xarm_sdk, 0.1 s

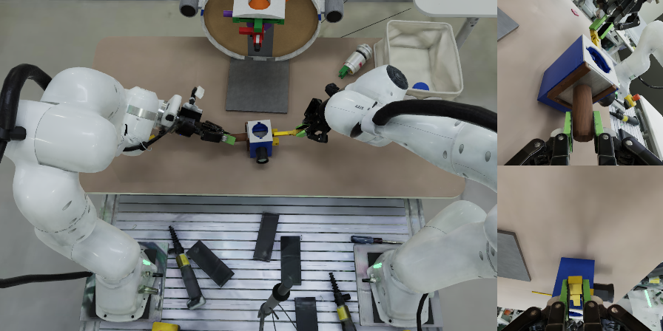R 357 -113 105, 6 52 -85, -98 -11 -14, 15. L 350 95 65, -19 -94 -27, -70 -6 71, 25. Camera -245 18 1165, 42 2 -91, 2 -100 -1
right.set_servo_cartesian([357.1, -112.9, 104.9, -170.9, 30.3, -79.0])
right.set_gripper_position(148)
left.set_servo_cartesian([350.2, 94.7, 64.9, 110.9, -40.4, -25.4])
left.set_gripper_position(240)

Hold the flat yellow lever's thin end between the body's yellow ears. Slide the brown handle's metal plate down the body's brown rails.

right.set_servo_cartesian([356.6, -112.2, 103.3, -170.8, 30.4, -79.0])
right.set_gripper_position(0)
left.set_servo_cartesian([350.2, 94.9, 64.8, 110.8, -40.4, -25.3])
left.set_gripper_position(4)
